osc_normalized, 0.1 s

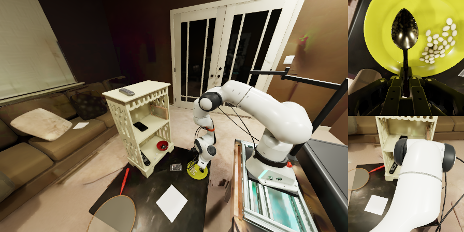R 368 -120 57, 28 -29 -91, 73 68 1, 9. Camera 255 553 967, 40 -76 -51, -90 -44 -4

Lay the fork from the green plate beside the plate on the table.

[-0.002, -0.003, -0.001, 0.000, 0.000, 0.000, 1.00]
